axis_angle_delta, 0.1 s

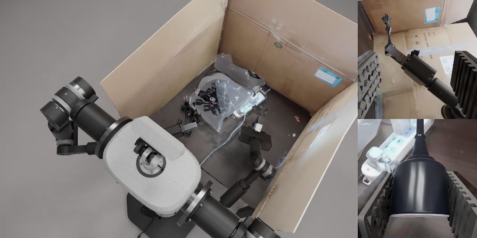R 501 -181 134, 70 29 -65, 33 -94 -7, 33. L 308 45 182, 81 -56 16, -21 -2 98, 46. Camera -102 -191 1559, 27 21 -94, 62 -78 0

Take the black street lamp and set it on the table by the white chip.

right position: 2.3 -4.2 -4.4; rotation: -0.03 0.17 -0.99 15.2; gripper: 0.0
left position: 0.0 0.0 0.0; rotation: 0.44 -0.86 0.26 0.1; gripper: 4.7
